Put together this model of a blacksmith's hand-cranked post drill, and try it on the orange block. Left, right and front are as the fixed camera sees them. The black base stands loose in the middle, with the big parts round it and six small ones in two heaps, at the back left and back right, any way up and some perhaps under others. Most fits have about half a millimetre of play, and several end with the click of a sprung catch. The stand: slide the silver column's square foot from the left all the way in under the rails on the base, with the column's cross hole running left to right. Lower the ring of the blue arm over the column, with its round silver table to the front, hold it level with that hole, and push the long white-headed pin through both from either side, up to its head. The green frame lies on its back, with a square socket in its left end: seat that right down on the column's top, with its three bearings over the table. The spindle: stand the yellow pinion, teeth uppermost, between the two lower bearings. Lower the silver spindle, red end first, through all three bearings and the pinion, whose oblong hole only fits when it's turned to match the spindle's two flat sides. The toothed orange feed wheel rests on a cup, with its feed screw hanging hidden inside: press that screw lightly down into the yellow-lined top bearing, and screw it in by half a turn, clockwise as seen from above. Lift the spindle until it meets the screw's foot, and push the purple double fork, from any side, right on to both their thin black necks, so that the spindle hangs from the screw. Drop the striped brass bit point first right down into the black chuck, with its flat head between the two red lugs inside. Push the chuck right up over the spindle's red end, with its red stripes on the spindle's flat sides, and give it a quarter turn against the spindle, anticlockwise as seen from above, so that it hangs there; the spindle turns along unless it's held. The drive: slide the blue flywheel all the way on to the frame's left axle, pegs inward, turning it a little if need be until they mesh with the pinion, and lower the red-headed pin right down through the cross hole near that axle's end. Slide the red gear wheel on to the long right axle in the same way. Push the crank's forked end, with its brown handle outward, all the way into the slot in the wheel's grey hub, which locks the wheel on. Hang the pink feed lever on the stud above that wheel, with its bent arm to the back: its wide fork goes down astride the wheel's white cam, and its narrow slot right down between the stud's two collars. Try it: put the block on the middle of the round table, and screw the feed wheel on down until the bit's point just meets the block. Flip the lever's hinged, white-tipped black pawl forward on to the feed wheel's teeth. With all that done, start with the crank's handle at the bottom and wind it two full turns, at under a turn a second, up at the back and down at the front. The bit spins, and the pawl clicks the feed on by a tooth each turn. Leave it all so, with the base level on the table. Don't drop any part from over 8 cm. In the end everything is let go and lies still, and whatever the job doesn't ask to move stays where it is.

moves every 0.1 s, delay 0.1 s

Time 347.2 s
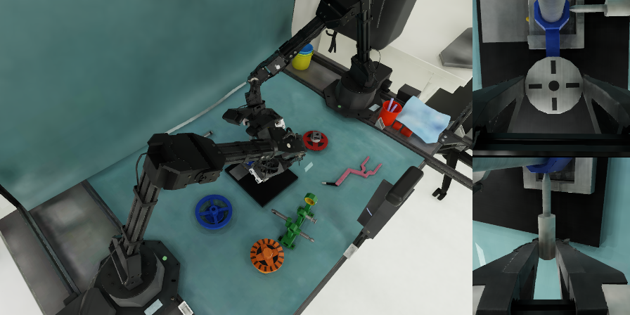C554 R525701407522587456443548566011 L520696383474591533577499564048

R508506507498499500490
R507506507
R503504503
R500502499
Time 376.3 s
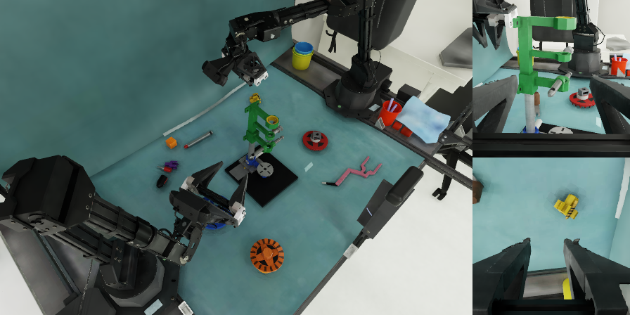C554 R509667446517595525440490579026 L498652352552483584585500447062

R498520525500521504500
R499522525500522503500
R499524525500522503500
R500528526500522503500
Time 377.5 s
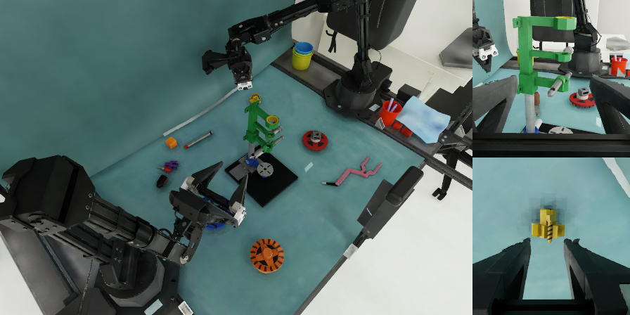C554 R509687464518597516492486599026 L498652352552483584585500447062

R503515504
R503515503
R503514504
R503515504500501499500
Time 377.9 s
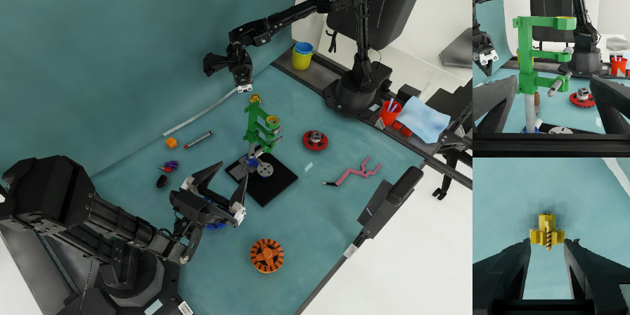C554 R509690465518597515492486599026 L498652352552483584585500447062

R503514504
R502511503
R502508503
R502506502
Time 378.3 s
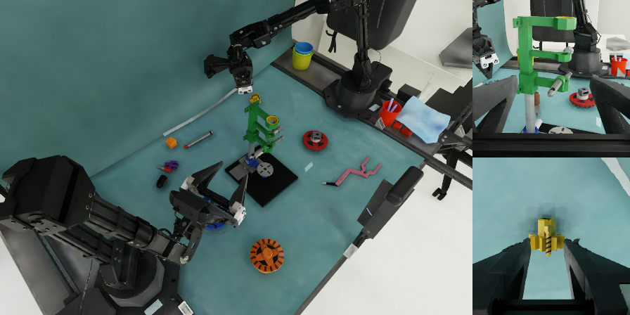C554 R510692465518597515493486599026 L498652352552483584585500447062

R502506502
R502506502
R502506501
R501504501
R500503501
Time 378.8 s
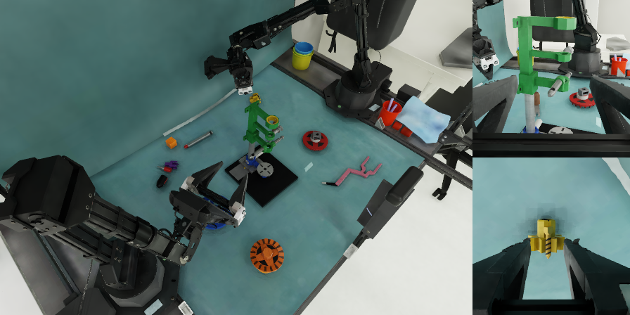C554 R510693465519597515493486599026 L498652352552483584585500447062

hold
hold
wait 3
R502508502
R503514503500501500500
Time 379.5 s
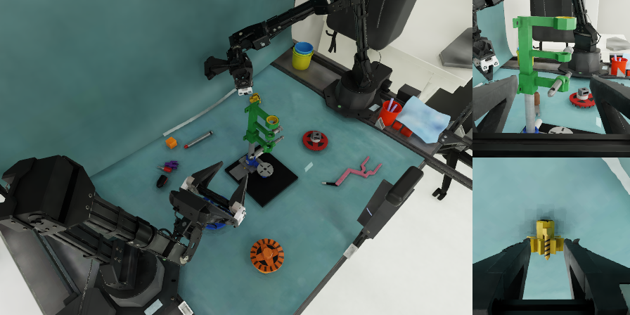C554 R510694466519597515493486599026 L498652352552483584585500447062

R503514503
R503512503
R503511503
R503510502
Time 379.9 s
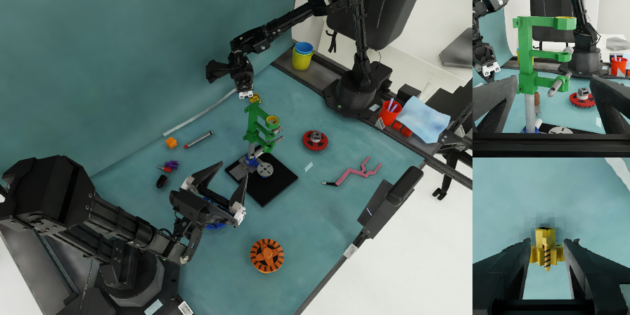C554 R511698467519597515494486599026 L498652352552483584585500447062

R502509502
R502508502
R502508501
R502509501
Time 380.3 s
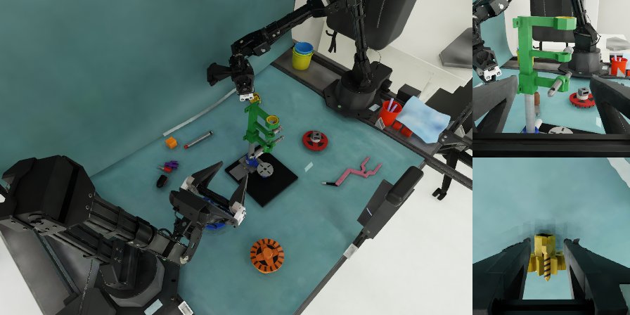C554 R512702467519597515494486599026 L498652352552483584585500447062

R502507500
R502503501
R502501501
R501500501500501499474
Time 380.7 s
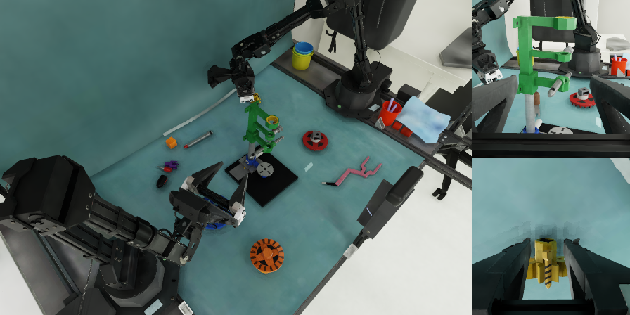C554 R512704467519597515494486599026 L498652352552483584585500447062

R501500501500501499474
R500500500500500499487
R499500500500500500493
R499499500500500501493
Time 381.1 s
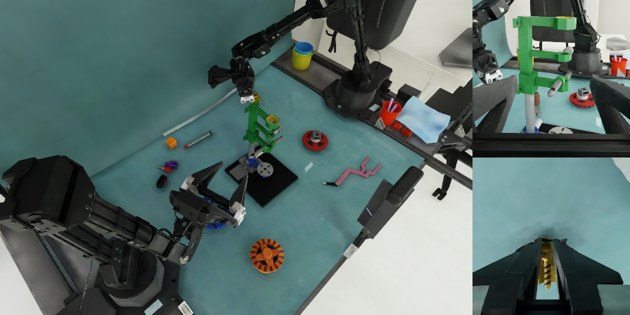C554 R512704467520597515495486599008 L498652352552483584585500447062

R499499500500500501493
R499499500
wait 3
R497485498500499501493
R494469495499499502493
R496462491498497505493
R499460488496496507493
R499470481494494512493
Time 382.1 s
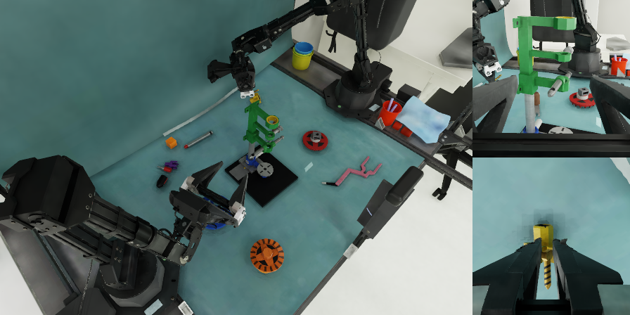C554 R512695466517598513495487599008 L498652352552483584585500447062

R499479474492492515493
R499489470491491517493
R498494469491491518493
R498499469491491518493
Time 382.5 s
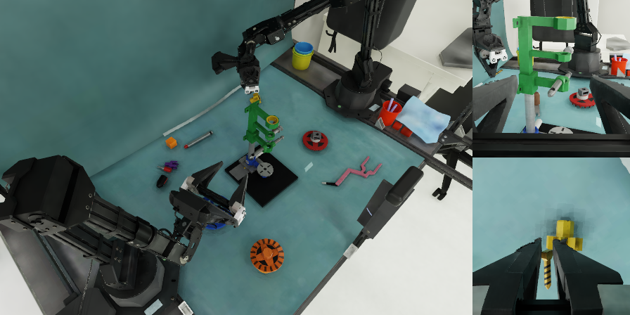C554 R511691458498600505489495599008 L498652352552483584585500447062

R499502469492492518493
R499507468492492518493
R499510467492492518493
R500517474494494513493
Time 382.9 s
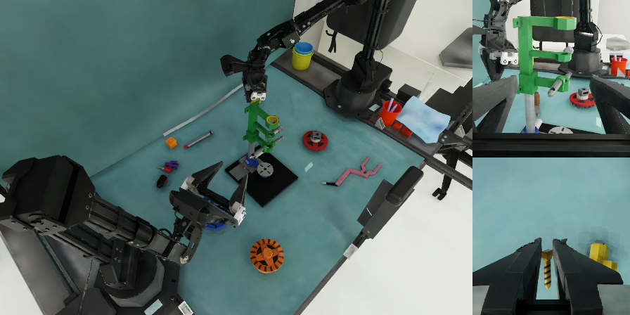C554 R510694449477597494481501598008 L498652352552483584585500447062

R501518482496496509493
R502518488498497505493
R503519491498497503493
R503515493499497501493
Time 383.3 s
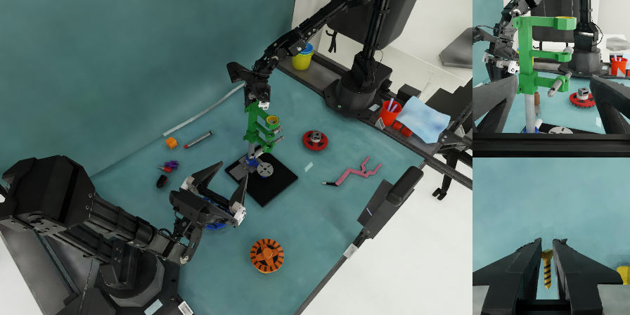C554 R510699445468594490478503598008 L498652352552483584585500447062

R503512495
R502512497
R503513498500499499493
R502512499
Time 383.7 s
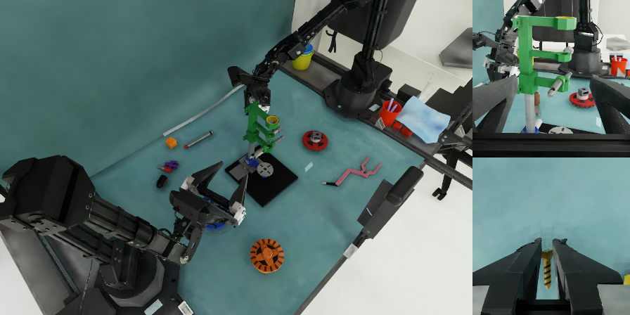C554 R510702444468594489478504597008 L498652352552483584585500447062

R502513499
R502513500
R503510499
R503507500
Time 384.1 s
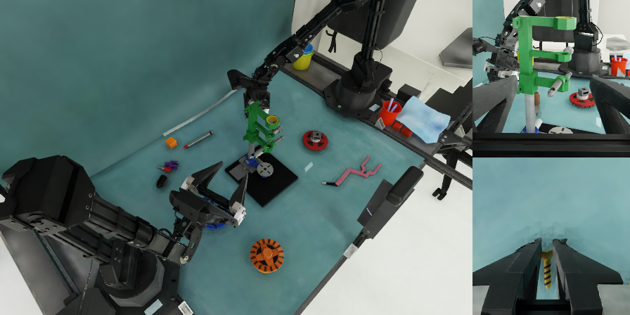C554 R509705444468594489477504597008 L498652352552483584585500447062

R503505500
R504505500
R503505500
R502504500
R502503500
R501502500
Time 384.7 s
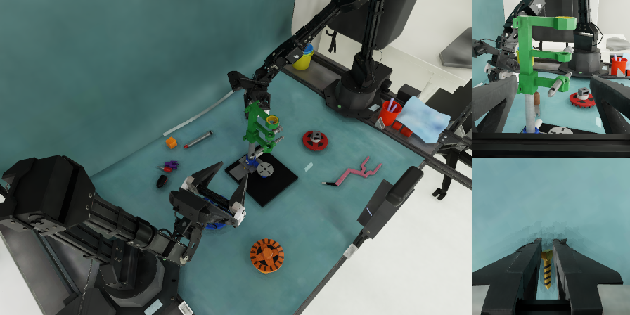C554 R510706444469594489477504597008 L498652352552483584585500447062

hold
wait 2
R500502500
R500506500
R499505500
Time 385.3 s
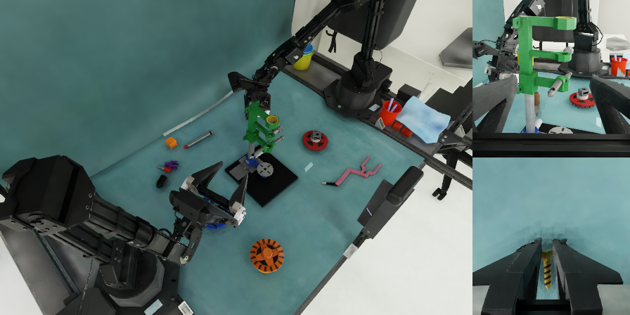C554 R510707444469594489477504597008 L498652352552483584585500447062

R500503500
hold
hold
hold
R500500500500500500516
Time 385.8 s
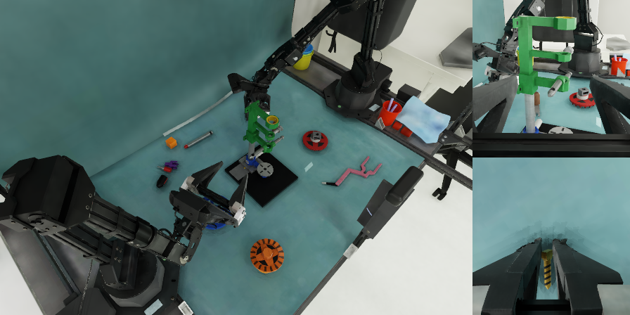C554 R510708444469594489477504597008 L498652352552483584585500447062

R500500500500501500516
R500500500500500500512
hold
R496485500500501501500
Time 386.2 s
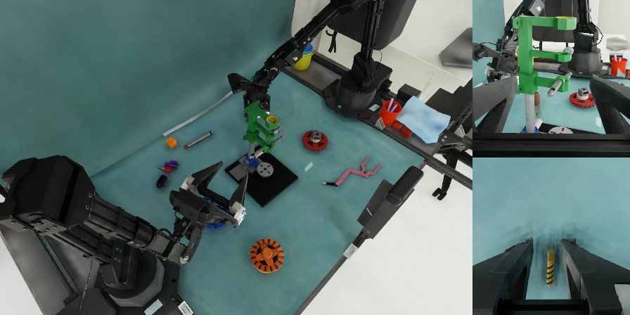C554 R510708444469594489477504597022 L498652352552483584585500447062

R493470500500501503500
R492456500500501503500
R491450501500501503500
R497449512501504498540
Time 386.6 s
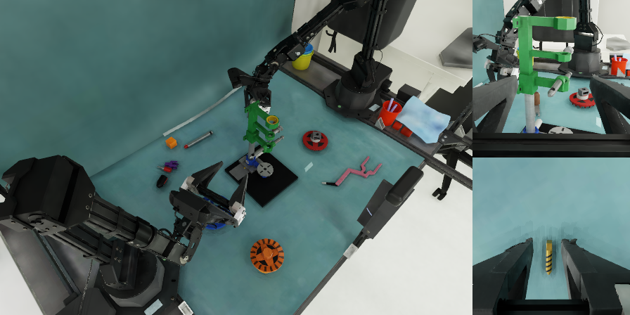C554 R510699445470595490477503597022 L498652352552483584585500447062

R501449524502507494540
R503458534502511490527
R505468538503512487508
R506478537503512487500
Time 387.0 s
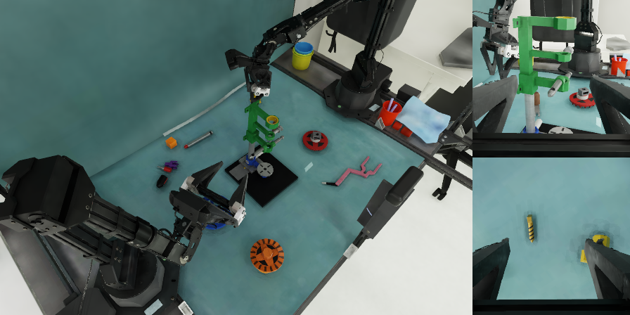C554 R514688455483598495488503599062 L498652352552483584585500447062

R506483535503512487500
R502489522502508492500
R502500515501506494500
R502508510501505495500
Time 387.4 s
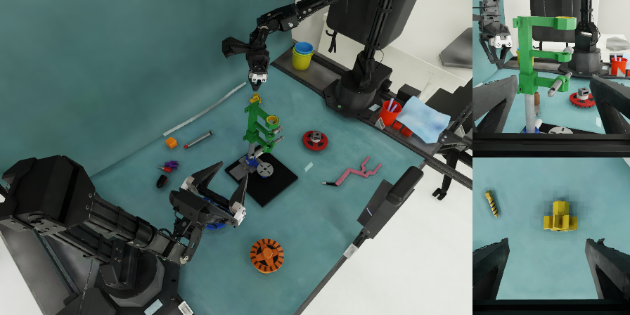C554 R517685464496600499499501600063 L498652352552483584585500447062

R502510510501504495500
R503509510501504496500
R501505507500503497500
R500506503
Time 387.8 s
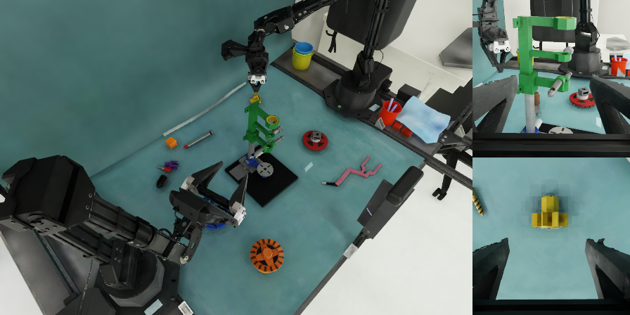C554 R518689467501600500503500600063 L498652352552483584585500447062

R499506501
R499507500
R499507499
R499508500500500501500
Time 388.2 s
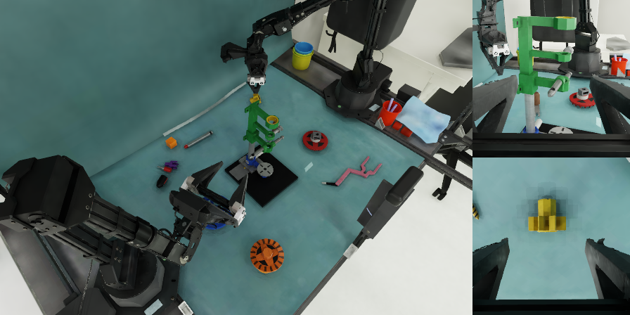C554 R518691467502600500503500600063 L498652352552483584585500447062

R500508499
R500505499
R500502499
hold
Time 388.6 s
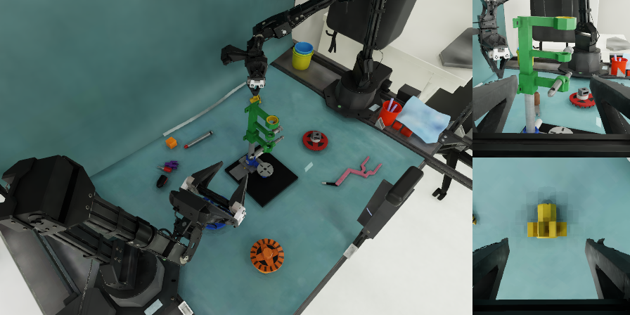C554 R518693467501600500503500600063 L498652352552483584585500447062

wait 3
R501508499
R500514500
R501518500
R500514500
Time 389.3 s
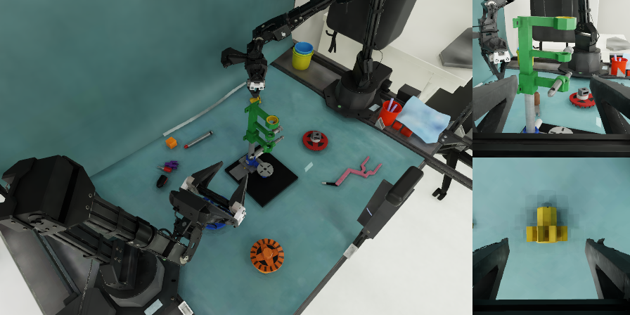C554 R518697467501600500503500600063 L498652352552483584585500447062

R500512500
R500510499
R500509500
R500509500
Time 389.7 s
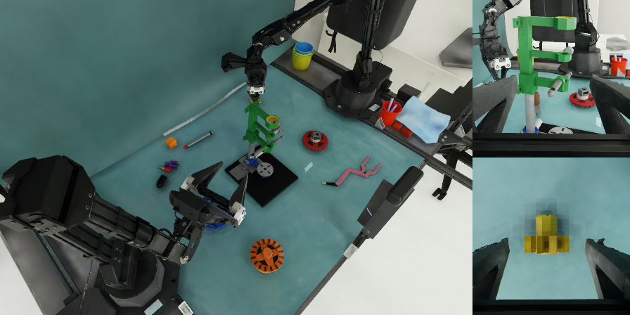C554 R518701467501600500503500600063 L498652352552483584585500447062

R500509500
R500508500
R500505499
R500502500
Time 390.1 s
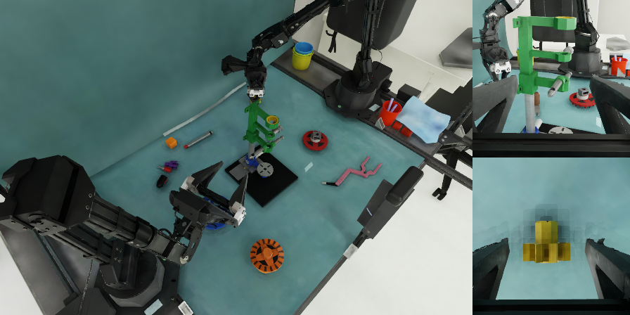C554 R518704467501600500503500600063 L498652352552483584585500447062

R500500500499499501462
R500500500499499500462
R500500499500500500476
R500500500500500500488
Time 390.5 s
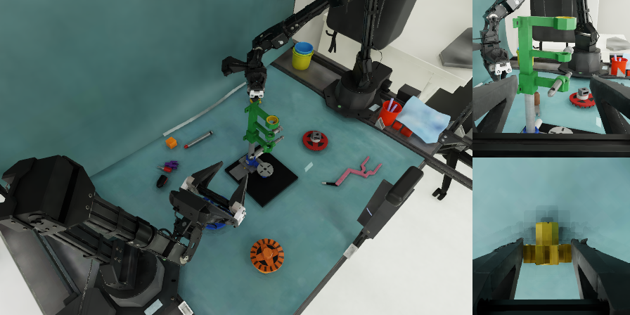C554 R518704467501600499503501600038 L498652352552483584585500447062

R500500500500500500488
R500500500500500500488
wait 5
R496483499500500501490
R494467498501500502490
R504456491502495502490
R516452486502490502490
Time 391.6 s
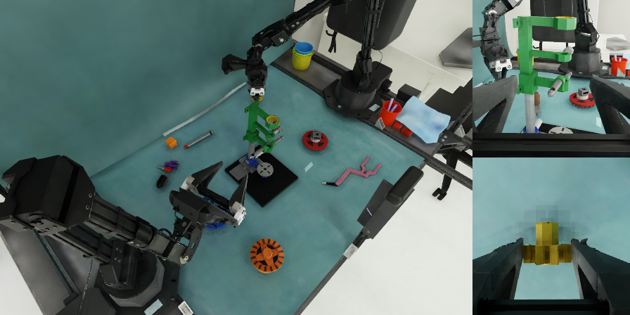C554 R519698467503600500502500600038 L498652352552483584585500447062

R526453476503483501490
R532455472503479500490
R532460471504477500490
R531464473504477500490
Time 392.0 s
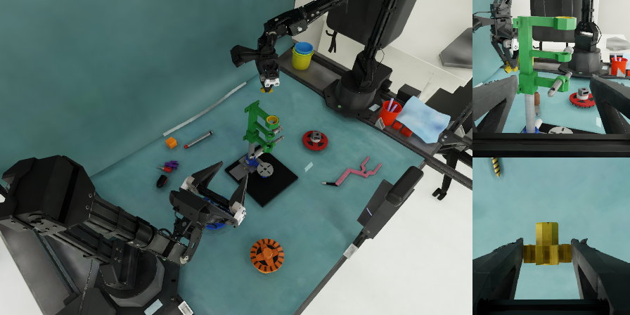C554 R529682458502600505480496598038 L498652352552483584585500447062

R528468475503478501490
R526471476503478501490
R521471476503478502490
R517471475502477502490
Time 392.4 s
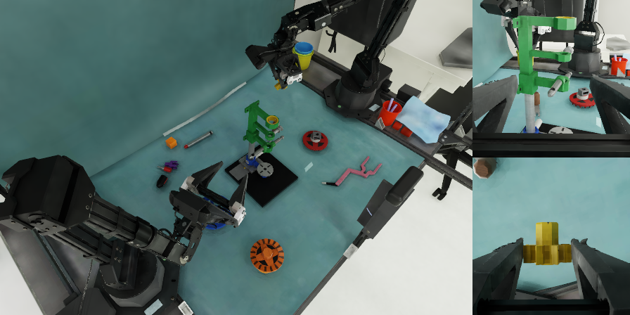C554 R538672450500600509455492589038 L498652352552483584585500447062

R516473476502477501490
R514474476503477501490
R513476476503478501490
R512477476503478501490
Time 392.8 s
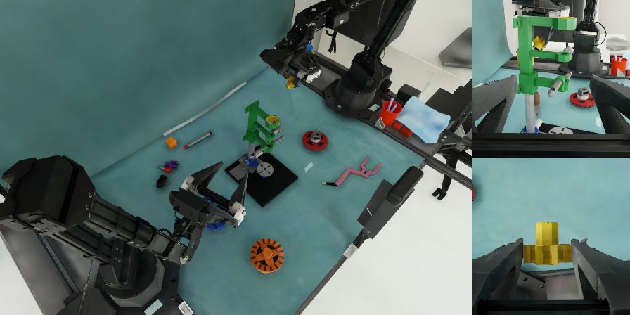C554 R544665443499599513432490572038 L498652352552483584585500447062

R510480476503478501490
R509482476504478500490
R509482476505477500490
R508482475505477500490
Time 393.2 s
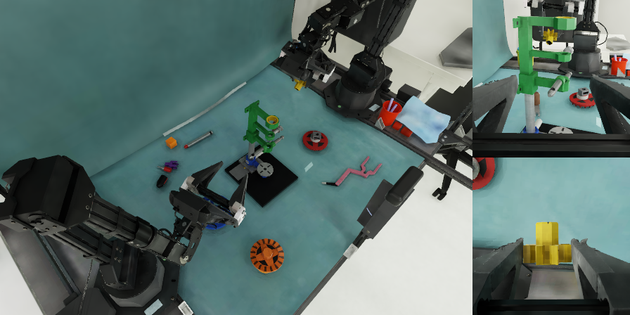C554 R549659435496598517415488551038 L498652352552483584585500447062

R507483475505478499490
R506485475505479499490
R505486474506479499490
R504487473507478499490
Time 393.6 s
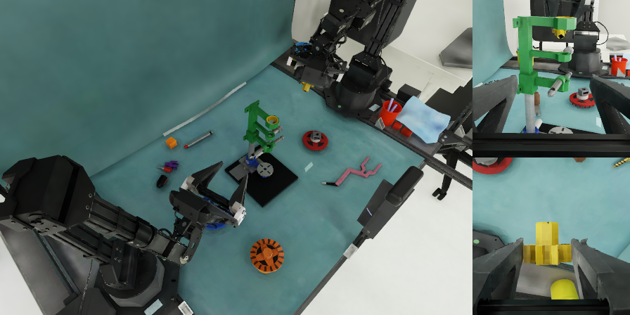C554 R551655428493597522404487526038 L498652352552483584585500447062

R503488473508478499490
R503488473508479499490
R501489472508480500490
R501490471509480499490
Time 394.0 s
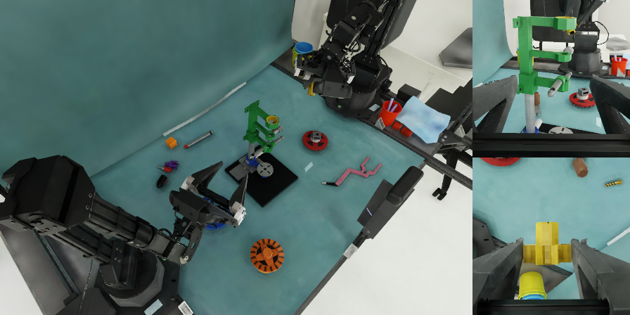C554 R553651419488595530401488499038 L498652352552483584585500447062

R499491470510480500490
R497492470511480500490
R495494468511481501490
R494494467512482501490
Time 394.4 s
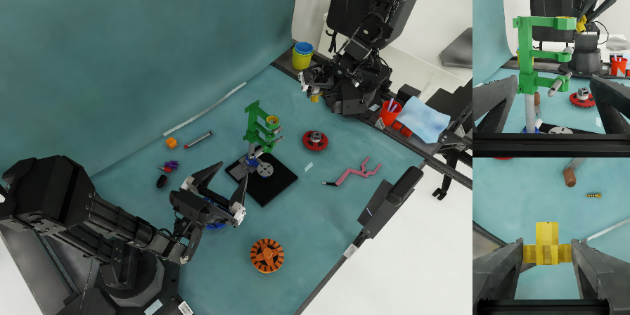C554 R552650411482591538403491476038 L498652352552483584585500447062

R491496465513483502490
R489498464514483503490
R485501463515484504490
R482502462515485505490
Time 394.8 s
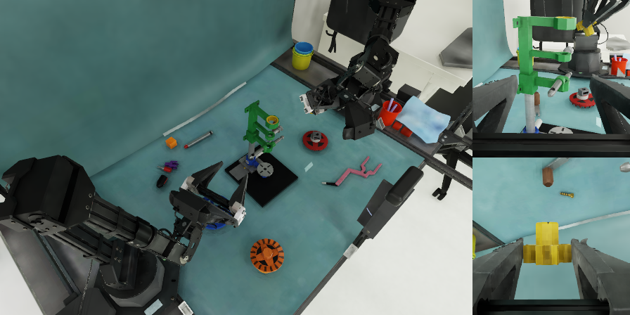C554 R548650398471582550412497453038 L498652352552483584585500447062

R487500474509491504490
R486501475508493505490
R481503472510492506490
R483503473510493506490
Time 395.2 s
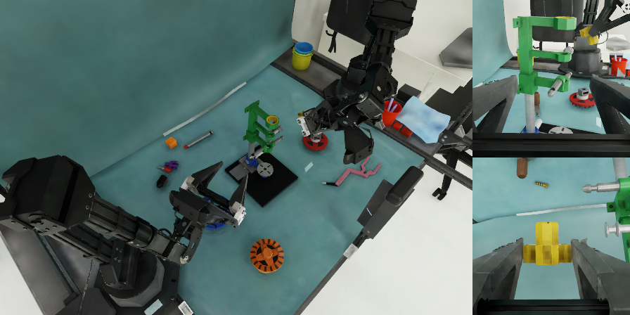C554 R543652390463574556417500444038 L498652352552483584585500447062

R482504473509494507490
R479506471509494508490
R482504477507495507490
R481505478506496508490
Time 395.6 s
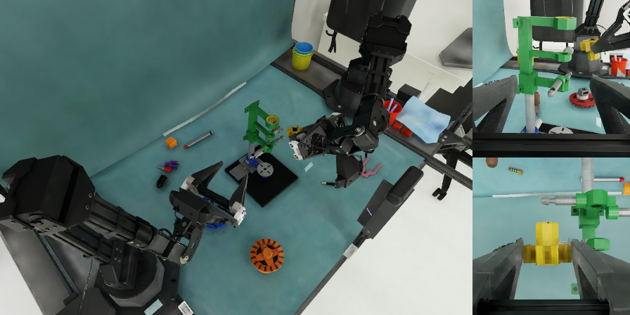C554 R535657380453562563422503438038 L498652352552483584585500447062

R479503479505497509490
R483502482504497508490
R484501487503498508490
R485500489502498508490
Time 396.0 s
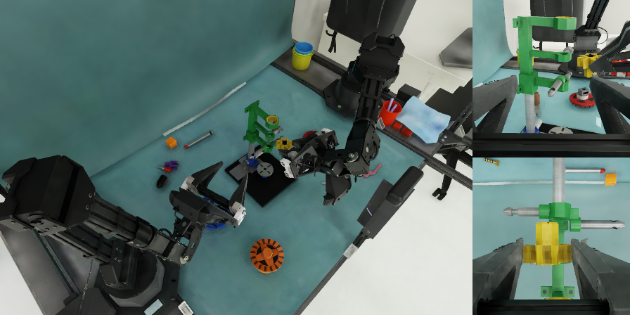C554 R528661374446554565423501436038 L498652352552483584585500447062

R486499490501499507490
R488497492500499506490
R492494496499499504490
R497492501
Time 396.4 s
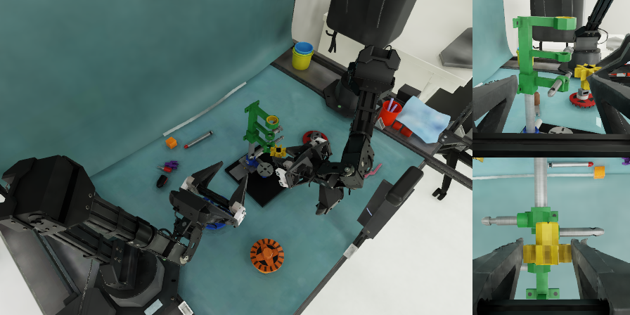C554 R525664371442549565425499434038 L498652352552483584585500447062

R500492504499500502490
R502493507
R504490508499501501490
R505487507
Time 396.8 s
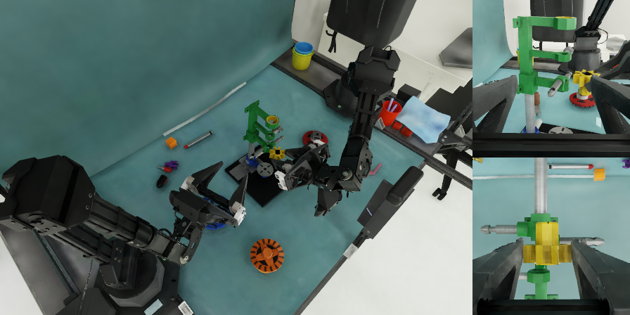C554 R526667373443548567425502434038 L498652352552483584585500447062

R505484506
R503484504497500502490
R502483502497500502490
R501483501497500502490
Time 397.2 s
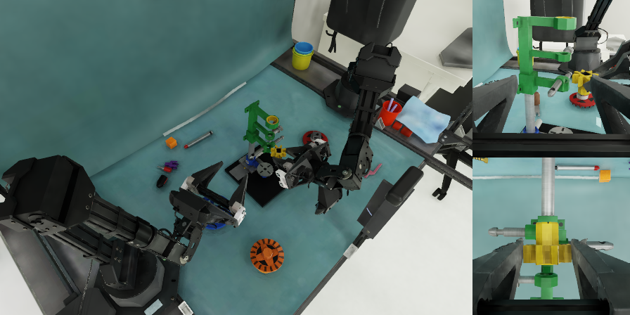C554 R526667374443548567424502435038 L498652352552483584585500447062

R501483500497500502490
R501484501497500502490
R501483500497500502490
R501486501497500502490
R500491500
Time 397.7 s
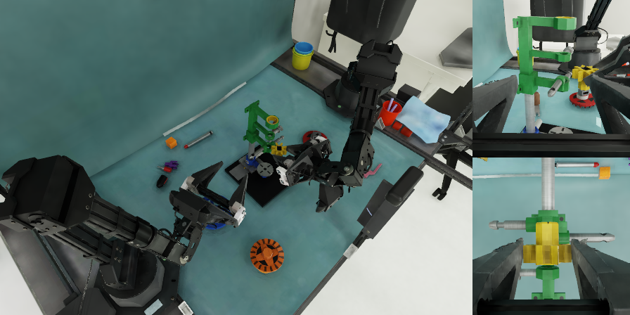C554 R526664374443549566424500435038 L498652352552483584585500447062

R500496500
hold
hold
hold
